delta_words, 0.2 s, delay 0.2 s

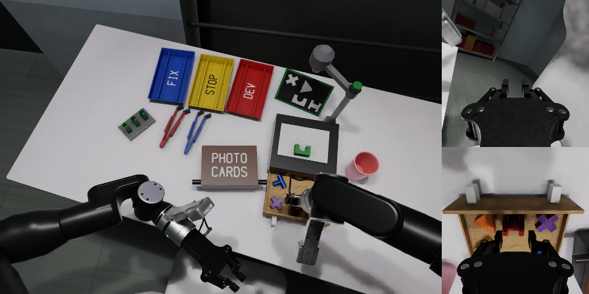R 206 791 153, 3 99 15, -98 0 19, 36. L 32 687 -29, 76 1 -65, -57 -46 -68, 20. Camera 855, 0 93 37, 100 0 0

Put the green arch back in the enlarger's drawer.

R right 7 up 49 away 109 tipaway 1 cw 1 close 11 L right 0
